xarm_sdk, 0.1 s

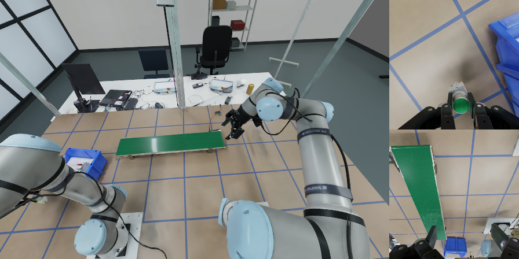R 391 -238 374, -2 50 -87, -100 -2 1, 88. L 212 817 111, 0 0 -100, 87 -50 0, 28. Camera -74 -61 971, 64 -3 -77, -7 -100 -2
right.set_servo_cartesian([391.0, -237.9, 374.4, 179.3, 30.0, -89.5])
right.set_gripper_position(850)
left.set_servo_cartesian([212.3, 816.6, 111.3, 179.8, 0.2, 60.0])
left.set_gripper_position(265)

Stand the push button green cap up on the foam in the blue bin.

right.set_servo_cartesian([391.1, -237.7, 374.4, 179.4, 30.0, -89.4])
right.set_gripper_position(846)
left.set_servo_cartesian([212.3, 816.5, 183.6, 179.9, 0.0, 60.0])
left.set_gripper_position(3)
